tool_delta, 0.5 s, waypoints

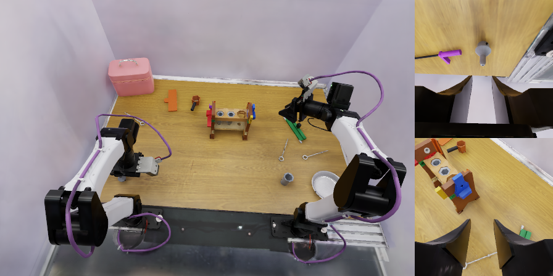R 312 638 551, -66 37 65, 70 0 71, 39. L -318 757 338, -17 99 1, -2 1 -100, 32. Camera 843, 1 84 54, 100 -2 0

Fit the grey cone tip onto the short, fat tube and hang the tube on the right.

R500500500500500500501 L499503543499500500499
